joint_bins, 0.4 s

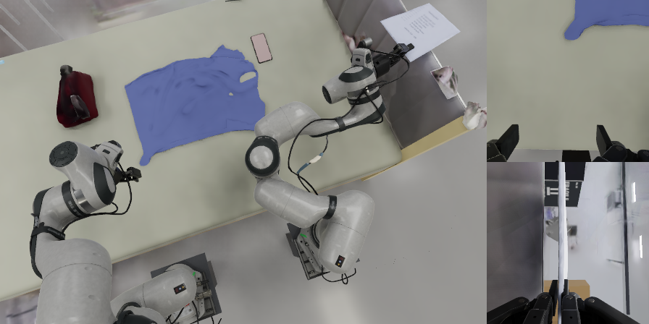R joints -136 -94 79 -128 -58 189 54, 508 -767 384, 20 -98 6, -1 6 100, 9. L joints 6 -24 0 -150 0 125 5, 391 341 254, -1 0 -100, 1 -100 0, 89. Camera 76 3 1226, 25 -9 -96, -32 -95 0

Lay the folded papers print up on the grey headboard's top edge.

126 123 132 130 129 125 133 0 128 128 128 128 128 128 128 255
